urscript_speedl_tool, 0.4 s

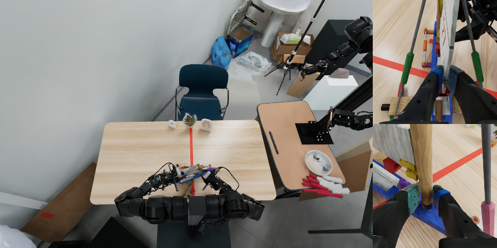R 104 1237 355, -68 33 66, 64 -17 75, 13. L 4 1185 320, 86 40 30, 33 0 -94, 3. Camera 1329, 1 87 50, 100 -1 0

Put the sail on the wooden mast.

speedl(in_tool([0.000, 0.002, 0.000, -0.02, 0.00, 0.00]), a=5) # right
rq_move(255) # right
speedl(in_tool([-0.002, 0.001, 0.000, 0.00, 0.00, 0.00]), a=5) # left
rq_move(255) # left
